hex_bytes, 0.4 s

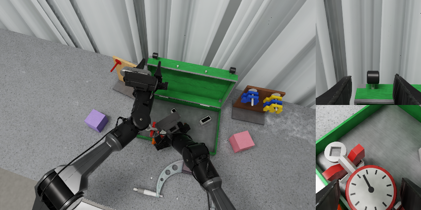R 26 750 267, -37 74 56, 83 -1 56, 68. L -23 543 429, 23 -3 97, 97 -1 -23, 49. Camera 807, 0 89 45, 100 0 0

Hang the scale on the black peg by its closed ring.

7F57FE80D8007F57F79A774874562271D8EB7F241A
